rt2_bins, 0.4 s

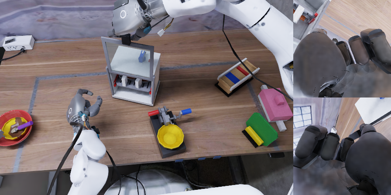R 579 42 395, 53 2 -85, -24 -96 -17, 25, tips -31 -140 247, -30 -176 249, -8 -135 152, 11 -139 143, 32 -146 135. L 526 187 155, 69 -44 -57, 53 85 -1, 22, tips -21 150 239, -20 179 238, 0 141 147, 18 145 139, 35 150 128. Camera 36 32 885, 53 -5 -84, -10 -100 0

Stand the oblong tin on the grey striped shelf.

0 128 128 128 128 128 128 255 128 128 128 128 128 128 128 128 128 128 128 128 128 128 128 127 130 127 128 128 127 187 128 128 128 128 128 128 128 128 128 128 128 128 128 128 128
